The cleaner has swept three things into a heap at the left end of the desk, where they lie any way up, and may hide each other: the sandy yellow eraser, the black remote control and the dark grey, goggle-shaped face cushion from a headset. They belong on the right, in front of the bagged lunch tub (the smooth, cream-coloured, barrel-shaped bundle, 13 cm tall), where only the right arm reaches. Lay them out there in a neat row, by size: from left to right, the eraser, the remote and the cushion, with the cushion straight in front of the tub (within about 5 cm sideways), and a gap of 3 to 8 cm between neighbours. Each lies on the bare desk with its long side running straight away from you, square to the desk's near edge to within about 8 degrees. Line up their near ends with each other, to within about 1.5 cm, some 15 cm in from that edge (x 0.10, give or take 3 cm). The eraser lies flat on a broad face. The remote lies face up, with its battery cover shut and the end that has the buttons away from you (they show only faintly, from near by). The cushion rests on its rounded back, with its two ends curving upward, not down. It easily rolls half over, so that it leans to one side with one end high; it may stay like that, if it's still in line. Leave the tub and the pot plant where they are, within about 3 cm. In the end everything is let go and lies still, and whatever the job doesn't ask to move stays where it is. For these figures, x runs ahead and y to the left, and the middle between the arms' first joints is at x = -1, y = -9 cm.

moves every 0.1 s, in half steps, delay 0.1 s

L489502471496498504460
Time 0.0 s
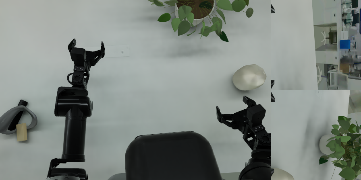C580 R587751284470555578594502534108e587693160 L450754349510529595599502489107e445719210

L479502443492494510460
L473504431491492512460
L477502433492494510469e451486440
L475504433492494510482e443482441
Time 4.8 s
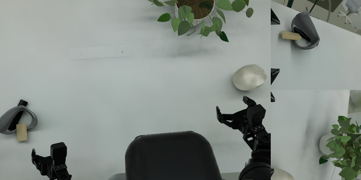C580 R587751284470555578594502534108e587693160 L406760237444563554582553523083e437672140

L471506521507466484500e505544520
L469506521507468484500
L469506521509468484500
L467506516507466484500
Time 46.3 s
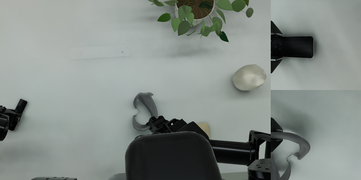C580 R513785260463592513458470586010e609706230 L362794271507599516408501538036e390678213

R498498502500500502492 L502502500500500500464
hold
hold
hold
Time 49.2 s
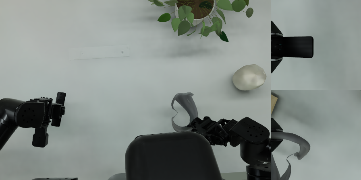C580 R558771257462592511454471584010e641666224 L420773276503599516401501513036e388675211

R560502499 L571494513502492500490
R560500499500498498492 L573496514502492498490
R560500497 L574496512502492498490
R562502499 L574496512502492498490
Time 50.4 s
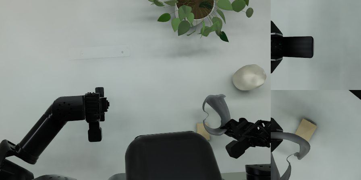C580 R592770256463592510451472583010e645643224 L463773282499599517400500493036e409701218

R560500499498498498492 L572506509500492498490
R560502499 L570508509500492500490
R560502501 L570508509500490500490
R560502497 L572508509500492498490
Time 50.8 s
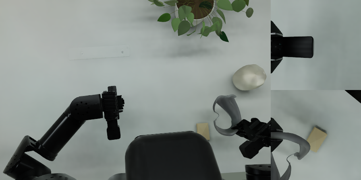C580 R602770255463592509450472582010e645640224 L476775283498599517401500488036e419708220

R560500497500498496492 L570508509500492500490
R562500497 L570508509500490500490
R560500499 L572508507500492498490
R562502497 L570508507500492500490e549512520
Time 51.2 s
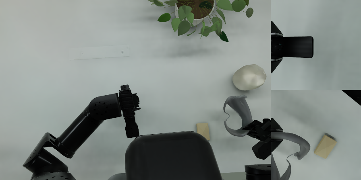C580 R615770255463593508450473582010e645638224 L493777285498599517402501481036e432713223

R560502497500498498492 L570508509500490500490
R560504497 L570508509502492500490
R558508499 L568510507500492500490
R558510497498498498492 L568512507500492500490
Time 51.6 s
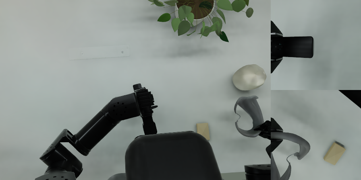C580 R627770254464593508449473581010e645639224 L507779286496599517403501474036e443716227

R552520496 L566520509500492500490e547498530
R544528500 L562524507500492500490e540494534
R524522499 L534516508
R510526500 L518522503
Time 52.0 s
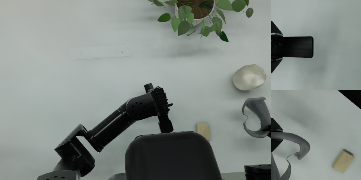C580 R634774254464593507448474581010e645644224 L518782288496599517405501469036e451716231

R504530500 L508534504
R500530498 L508534502500498500490
R502524500 L506526502e501492522
R500520500 L502520502e495490524
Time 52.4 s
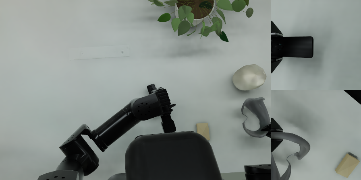C580 R635779254464593507448474581010e645650224 L521789287496599516405502468036e454715232

R502514498 L494518506
R502510498 L494516504
R502510500 L496514504
R500510500 L500512504
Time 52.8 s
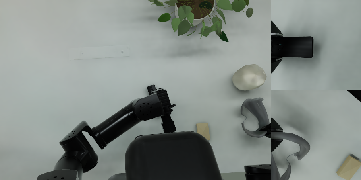C580 R635782254464593507448474581010e645653223 L521792288495598517405501469036e454714235

R500510500 L500512504e495492518
R500510500 L498510502e493492520
R500506500 L492506506
L494504504
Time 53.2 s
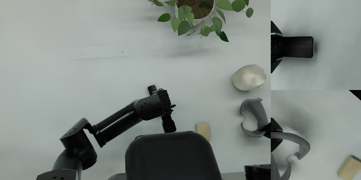C580 R635783254464593507448474581010e644654223 L521794288496598517405501469036e454714236

L496502504
L496500504
hold
hold
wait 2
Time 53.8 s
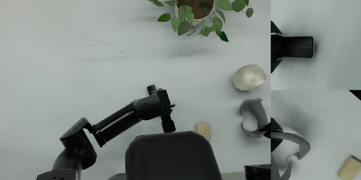C580 R635783254464593507448474581010e644654223 L521794288495598517405501469036e454714237

hold
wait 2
R500500500500500500526 L500500500500498500526
R500500500500500500526 L500500500500498500526
R500500500500500500520 L502500498498500500522
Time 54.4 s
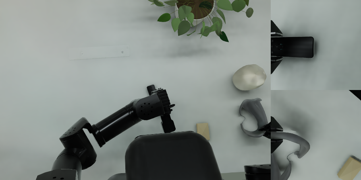C580 R635783254464593507448474581029e644654223 L520794289495598517405501468054e454714237

R500500500500500500505 L502502498498500500507
hold
hold
hold
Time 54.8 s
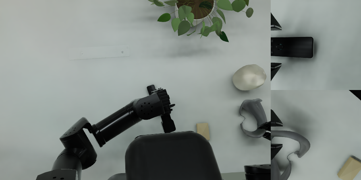C580 R635783254464593507448474581033e645651224 L521794288495599516405501468060e453713237

hold
R516460497 L500472498
R530420493 L500444496
R518416495498506498536 L496444496
R488434495496512502536 L488456493500498496500
R460454498496518504525 L474470493500494494500
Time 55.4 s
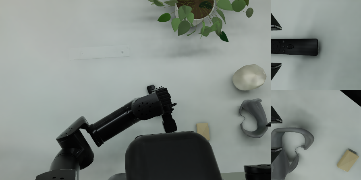C580 R638769255464593509451473583054e645641225 L520784288496599517405501468060e450713237

R450464504496524502507 L464476492500490494500e448494496
R438468503494526504500 L456484492500490494500e444492495
R438470503494524504500 L456486496502492494500
R436474505494524504500 L456488494500490494500
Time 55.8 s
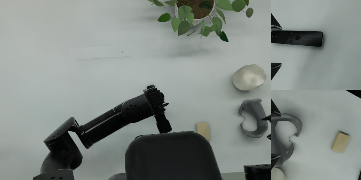C580 R626761258464592513468475591069e644630225 L512779287499598517408506461060e440712234

R436478509494526504500 L456490492498488494500
R433486511496528504500 L456490494498488492500
R431490513496528504500 L456490494500490492500
R429494513496526504500 L454490494500490494500
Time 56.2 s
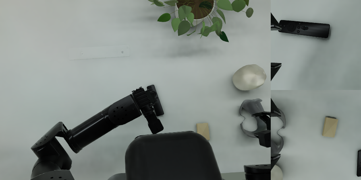C580 R613758260465592517489478597069e643626226 L503777287503598517412511454060e431711230

R429496515496526504500 L456490492498490494500
R427502517496528506500 L456490494498488492500
R425504516496528506500 L454490494500488492500
R427506517498526504500 L454490494500490494500
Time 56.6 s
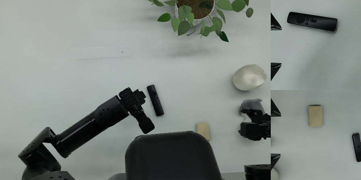C580 R599759263468592521510481598069e643629225 L494774286507598518417516447060e423709225

R425506518498526504500 L456490492500490494500
R425508516496528506500 L456488494500488492500
R425510518498526506500 L454490492498488492500
R427512519498526506500 L454490494498490494500
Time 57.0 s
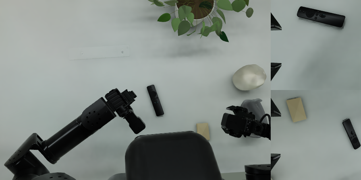C580 R587761266470592525527483595069e645638225 L487772285511598518421520441060e416706220

R427512517496526506500 L454490494500490494500
R429512519496526504500 L454488494500490494500
R427512521498526504500 L454490492498490494500
R425512518498526506500 L456490496500488494500
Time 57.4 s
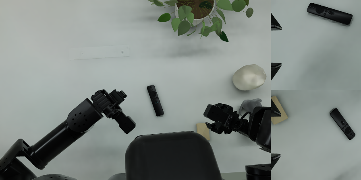C580 R572765270474592528548487587069e643659226 L477769285515597519428524435060e408701215

R427514519498526506500 L454490494500488494500
R431516519498528506500 L464492492500492494500
R431516519496528506500 L470494495500494498500
R433516517496526504500 L486498495
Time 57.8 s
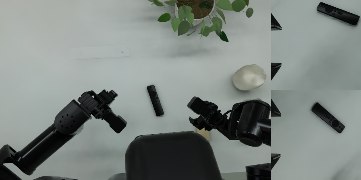C580 R560768273477592531563490577069e637676227 L470768284517596521433527431060e403697212

R431516519496526504500 L496500496
R431516515496526506500
R431516517496528506500
R433518513494528504500
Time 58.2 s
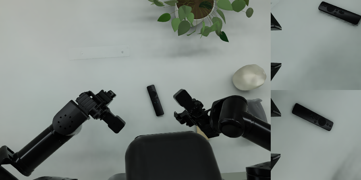C580 R546771277481592534578493563069e625694227 L469767284517596521433527430060e402696211

R434520509494526504500
R460514502496514504500
R464512500496514504500
R462514504496518502500e449536488
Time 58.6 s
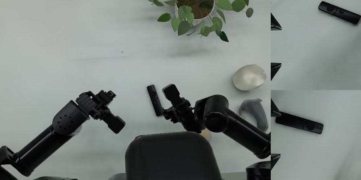C580 R535773280484593534587496550069e613705226 L469767284517596521433527430060e402696211

R454512502496516504500
R476508499496508502500
R482508499498508500500
R482508501498510500500
